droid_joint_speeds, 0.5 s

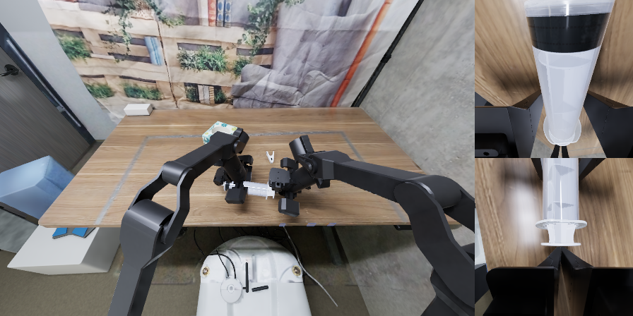R joints 11 113 75 -34 -16 -67, 407 -118 39, 24 33 -91, 96 -18 19, 0. L joints -25 139 116 -60 19 -102, 429 -9 25, -3 -35 -94, 97 -23 6, 43. Camera 95 21 554, 68 1 -73, 0 -100 -1

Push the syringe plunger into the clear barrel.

[0.02, 0.02, 0.01, 0.01, 0.01, 0.02, 1.00, 0.00, 0.00, 0.00, 0.00, 0.00, -0.01, 1.00]
